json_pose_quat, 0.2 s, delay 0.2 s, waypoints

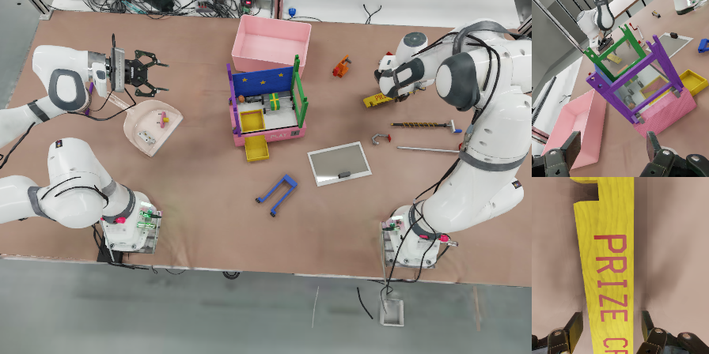R 579 -525 21, 10 -23 -97, 91 41 -1, 62. L 399 371 291, 22 -87 -44, -83 8 -56, 68. Camera -207 10 1090, 32 1 -95, 5 -100 1
{"right": {"position": [0.579, -0.525, 0.021], "rotation": [0.105, 0.540, 0.832, -0.073], "gripper": 0.062}, "left": {"position": [0.399, 0.371, 0.291], "rotation": [0.171, 0.461, -0.713, 0.500], "gripper": 0.068}}

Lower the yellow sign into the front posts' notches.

{"right": {"position": [0.580, -0.525, 0.020], "rotation": [0.106, 0.539, 0.832, -0.073]}, "left": {"rotation": [0.170, 0.460, -0.715, 0.498], "gripper": 0.069}}
